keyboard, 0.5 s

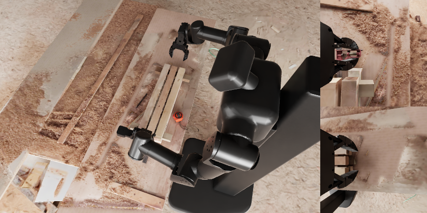R 124 1222 1102, -6 100 2, 95 6 -31, 76. L -135 1296 470, -22 98 4, 27 2 96, 34. Camera 1329, 0 86 50, 100 0 0

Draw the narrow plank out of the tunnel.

R> x1 L> d3 w10 x34
